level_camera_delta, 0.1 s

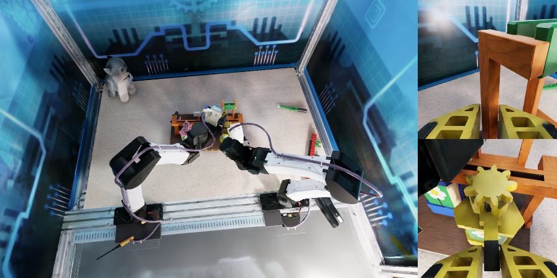R 77 843 444, -18 56 81, 97 -3 23, 11. L 38 778 540, 52 2 85, 85 -1 -52, 12. Camera 982, -2 89 47, 100 2 0

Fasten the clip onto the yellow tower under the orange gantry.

R494499511500499501489 L502505497500500500488
